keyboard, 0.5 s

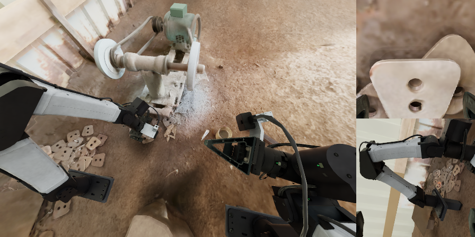R 59 276 52, -95 1 31, 9 97 22, 98. L -233 577 188, 5 100 3, -34 4 -94, 87. Camera 601, -8 91 41, 100 9 0

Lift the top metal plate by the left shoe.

L> d2 f3 w2 x37
